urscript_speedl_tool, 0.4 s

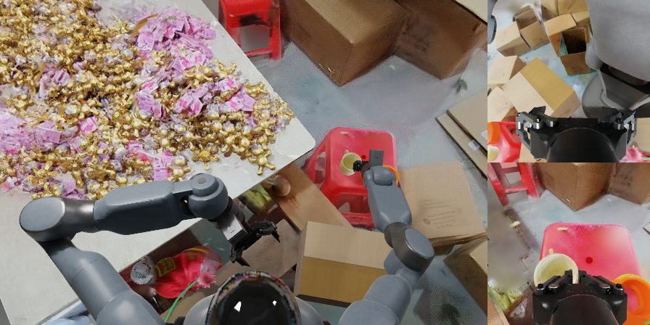R 444 1501 620, 4 83 56, 100 0 -7, 10. L 41 1108 185, 46 84 -29, -78 23 -58, 103. Camera 1595, -1 92 38, 100 2 0

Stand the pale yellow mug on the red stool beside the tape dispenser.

speedl(in_tool([-0.027, -0.002, 0.036, -0.08, 0.01, 0.11]), a=5) # right
rq_move(255) # right
speedl(in_tool([0.000, 0.000, 0.000, 0.00, 0.00, 0.00]), a=5) # left
rq_move(0) # left
